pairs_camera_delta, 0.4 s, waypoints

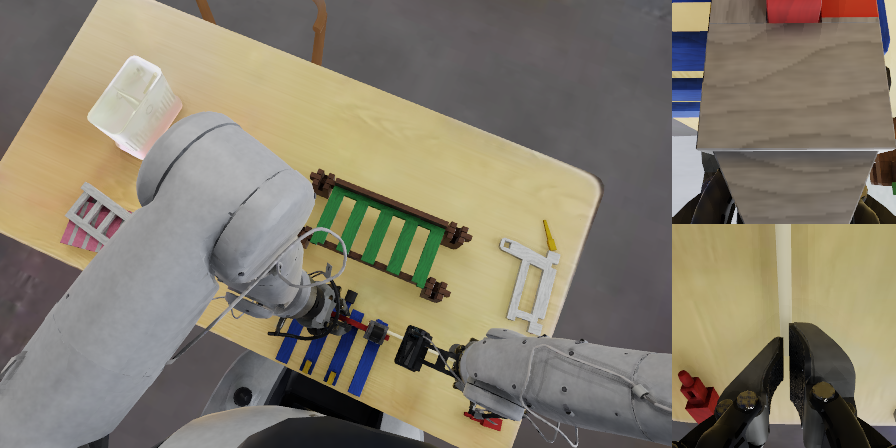R 225 252 856, 1 23 97, 40 -89 21, 3. L 10 172 868, 47 39 80, 38 -90 21, 10. Camera 920, 0 -24 -97

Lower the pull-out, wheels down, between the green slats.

R: position x=-51 y=-22 z=+6 rotation rx=+0.1 ry=-0.1 rz=-0.1 grip=-3 | L: rotation rx=+0.0 ry=-0.1 rz=+0.1 grip=-10
